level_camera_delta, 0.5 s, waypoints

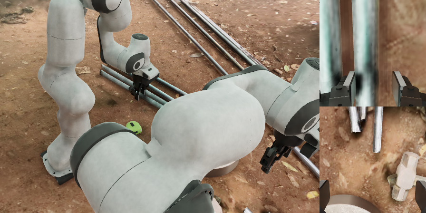R 332 676 508, -2 100 0, -78 -2 -62, 85. L -86 954 1118, -4 100 3, -63 0 -78, 36. Camera 986, 1 68 74, 100 -1 0

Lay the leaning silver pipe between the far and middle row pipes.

L500500500500500500464
